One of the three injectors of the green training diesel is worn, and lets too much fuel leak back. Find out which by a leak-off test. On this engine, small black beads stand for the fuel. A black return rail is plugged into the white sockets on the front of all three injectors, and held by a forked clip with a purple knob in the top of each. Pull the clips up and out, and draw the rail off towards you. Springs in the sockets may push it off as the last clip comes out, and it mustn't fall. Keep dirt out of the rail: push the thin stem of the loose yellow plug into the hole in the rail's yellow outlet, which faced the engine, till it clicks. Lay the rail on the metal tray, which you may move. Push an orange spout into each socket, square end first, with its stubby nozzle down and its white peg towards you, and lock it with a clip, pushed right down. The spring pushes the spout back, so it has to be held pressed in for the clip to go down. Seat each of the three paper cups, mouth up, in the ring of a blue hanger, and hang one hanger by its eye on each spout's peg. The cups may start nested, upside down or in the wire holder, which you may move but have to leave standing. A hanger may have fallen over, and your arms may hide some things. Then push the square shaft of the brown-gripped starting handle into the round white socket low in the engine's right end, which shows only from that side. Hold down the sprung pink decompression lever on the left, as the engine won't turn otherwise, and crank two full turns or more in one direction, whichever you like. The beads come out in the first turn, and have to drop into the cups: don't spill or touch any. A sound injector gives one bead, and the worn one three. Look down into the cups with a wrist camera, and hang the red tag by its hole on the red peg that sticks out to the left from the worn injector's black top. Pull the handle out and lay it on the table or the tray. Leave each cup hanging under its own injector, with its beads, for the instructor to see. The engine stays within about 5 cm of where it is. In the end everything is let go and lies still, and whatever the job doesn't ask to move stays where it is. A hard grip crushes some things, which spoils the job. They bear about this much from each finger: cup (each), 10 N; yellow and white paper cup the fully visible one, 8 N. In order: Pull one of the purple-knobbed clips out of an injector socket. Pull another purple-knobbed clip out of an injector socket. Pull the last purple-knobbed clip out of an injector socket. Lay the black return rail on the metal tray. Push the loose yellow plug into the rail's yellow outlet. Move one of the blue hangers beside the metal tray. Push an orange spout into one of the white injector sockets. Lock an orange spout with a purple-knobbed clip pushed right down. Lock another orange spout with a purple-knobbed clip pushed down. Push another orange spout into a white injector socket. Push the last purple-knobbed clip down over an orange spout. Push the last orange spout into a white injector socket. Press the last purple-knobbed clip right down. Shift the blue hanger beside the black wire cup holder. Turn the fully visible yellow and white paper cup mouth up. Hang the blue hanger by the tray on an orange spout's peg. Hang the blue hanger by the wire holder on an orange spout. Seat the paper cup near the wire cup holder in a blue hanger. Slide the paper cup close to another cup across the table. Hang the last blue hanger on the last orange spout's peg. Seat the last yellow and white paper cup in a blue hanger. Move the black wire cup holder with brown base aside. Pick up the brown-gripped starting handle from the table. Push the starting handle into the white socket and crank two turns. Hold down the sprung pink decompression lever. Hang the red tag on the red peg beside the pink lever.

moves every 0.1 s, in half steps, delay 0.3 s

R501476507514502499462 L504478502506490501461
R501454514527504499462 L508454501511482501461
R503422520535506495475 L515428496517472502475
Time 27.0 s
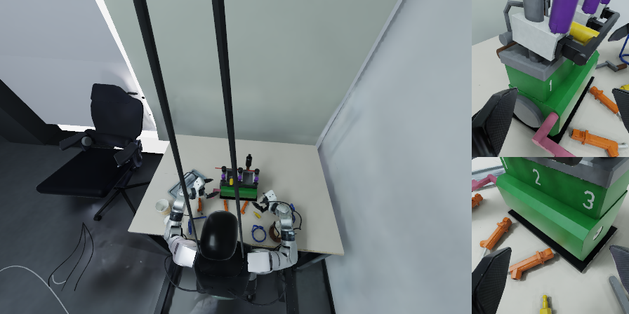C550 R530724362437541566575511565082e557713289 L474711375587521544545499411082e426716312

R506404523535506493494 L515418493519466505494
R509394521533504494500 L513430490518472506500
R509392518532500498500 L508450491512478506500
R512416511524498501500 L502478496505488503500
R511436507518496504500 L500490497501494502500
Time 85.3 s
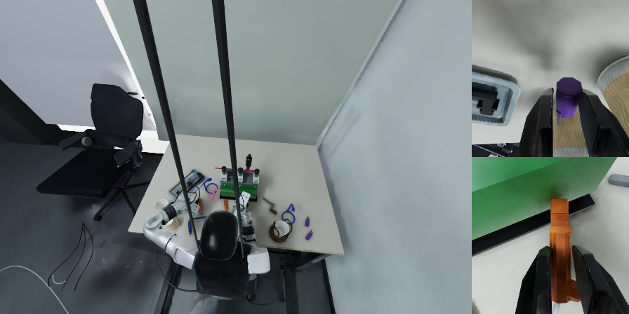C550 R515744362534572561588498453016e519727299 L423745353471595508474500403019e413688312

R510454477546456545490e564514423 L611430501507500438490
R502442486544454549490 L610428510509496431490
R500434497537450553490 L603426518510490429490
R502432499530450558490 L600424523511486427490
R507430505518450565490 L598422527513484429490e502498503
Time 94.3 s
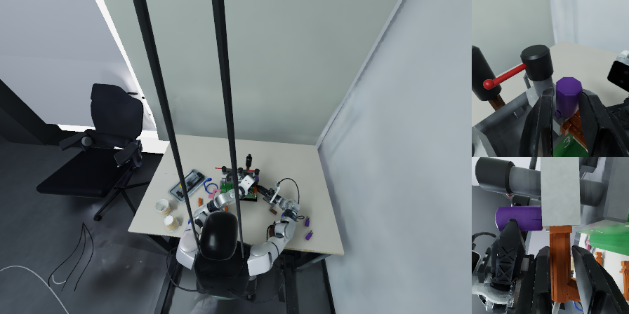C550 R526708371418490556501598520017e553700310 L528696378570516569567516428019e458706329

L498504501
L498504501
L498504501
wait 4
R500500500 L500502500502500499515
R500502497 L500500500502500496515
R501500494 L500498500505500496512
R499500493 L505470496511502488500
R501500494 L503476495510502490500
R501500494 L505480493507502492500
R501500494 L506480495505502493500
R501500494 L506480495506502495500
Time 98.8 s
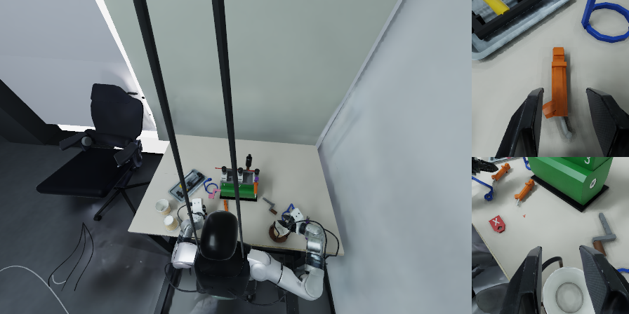C550 R555712327439555557572510568030e564688260 L447744360487564576599499517037e434730290

R600550436468478434511 L500514490494500502500
R596548450468466436506 L502512493
R592548455469460438500e511462527 L503508495
R584546467471452441500e512462534 L500504497
R577542478477446445500
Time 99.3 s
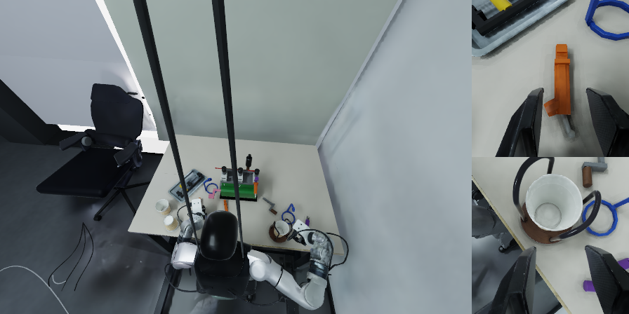C550 R572721313467585540562487578040e562684255 L447745360487565575598500518037e434730290

R569540494482442448500
R564542498483440450500
R555546505483438450500
R550550509484436451500
R541554513485440456500
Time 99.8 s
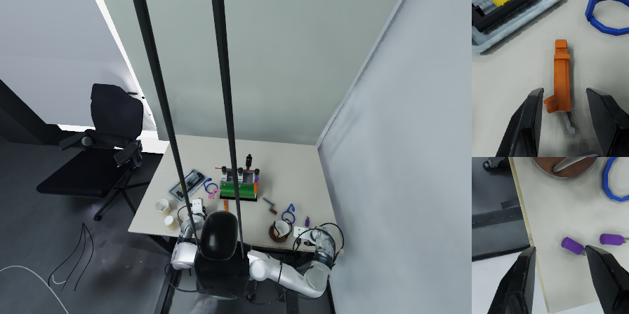C550 R587730311496599517518484597040e565678264 L447745359487565575599500517037e434730289

R537556514485446458500
R531548504488464469500
R528538496490478477500
R523524487496494488500
R516508495
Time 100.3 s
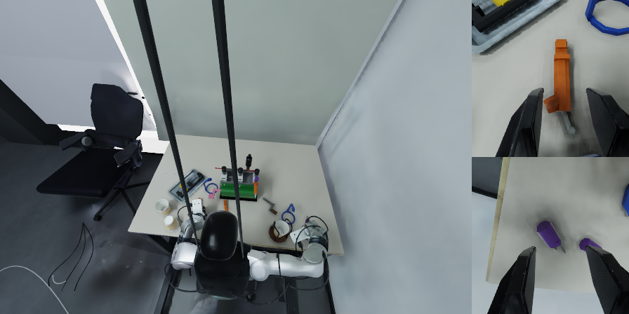C550 R593739318522597513466495594040e565672278 L447745359487565574599500517037e434730289

R518500494505504496500
R514500489
R515500490
R516500488
R514500492
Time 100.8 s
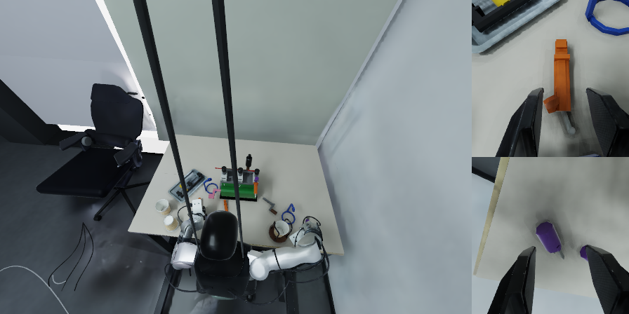C550 R594743319526596513459499591040e563668286 L447745359487565574599500517037e434730289

R508498497
R505500496
hold
hold
hold
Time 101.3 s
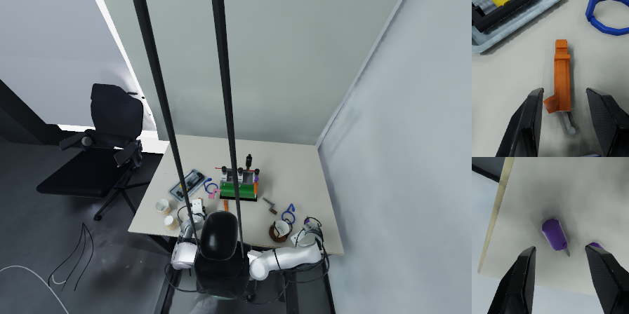C550 R596743317528595512460500592040e563669285 L447745359487565574599500517037e434730289

hold
R500484500497494500500
R500470500496488498500
R504460499493474495500
R511462491490462490500
R514488489494456492500
R512514496503458500500
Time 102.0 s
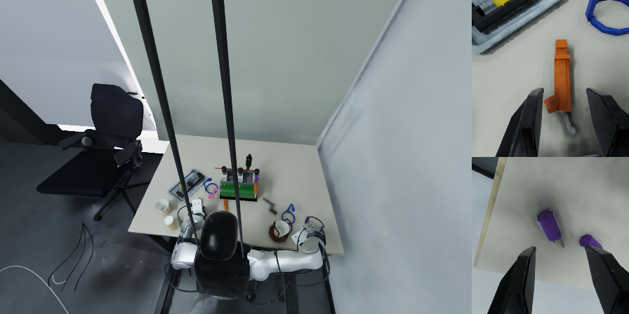C550 R596739319527595515457498590040e564670282 L447745359487565574599500517037e434730289

R501534494502468503500
R497538490497478502500
R495524494497488500500
R494514492496494501500
R498504491494496499500
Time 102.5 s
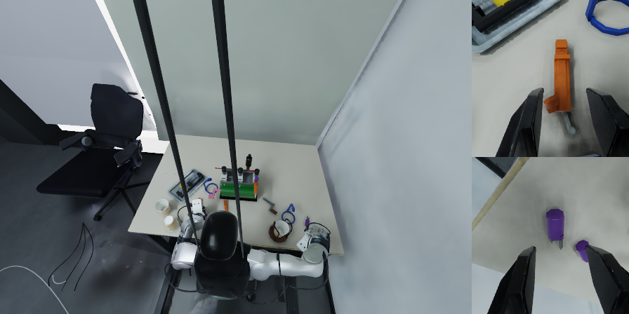C550 R598741317523595521435499576040e566674277 L447745359487565574599500517037e434730289

R499494508
R499494508
hold
R499496506
R499496506
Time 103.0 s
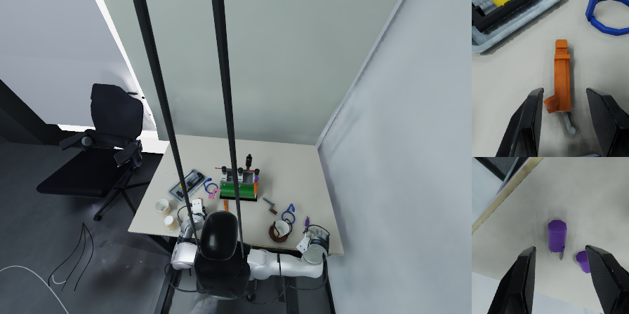C550 R597743316522596520432500573040e566676277 L447745359487565574599500517037e434730289

R498498504
hold
hold
R501498504
hold
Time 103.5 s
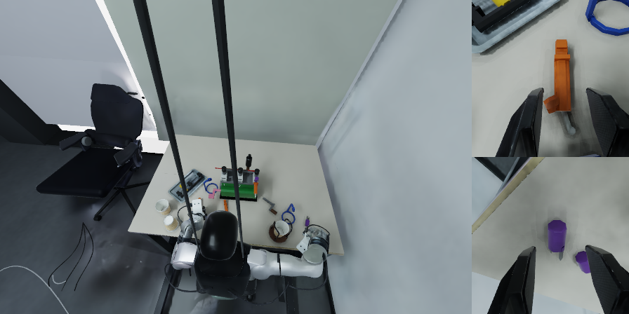C550 R597743316522596520432500573040e566676277 L447745359487565574599500517037e434730289

hold
R501504492
R501502494
hold
R499496508
